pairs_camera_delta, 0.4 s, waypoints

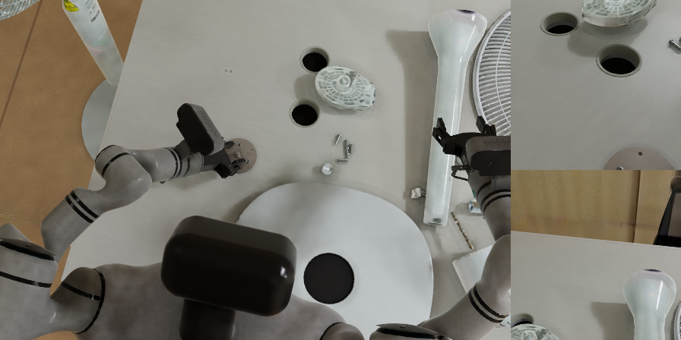R 354 -76 1091, -3 -63 78, 100 -5 0, 64. L -46 -32 1273, 52 -10 85, 52 82 -22, 37. Camera 1253, 0 -26 -97

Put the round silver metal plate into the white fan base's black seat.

L: position x=+12 y=-4 z=+11 rotation rx=+0.1 ry=+0.2 rz=-0.3 grip=-1
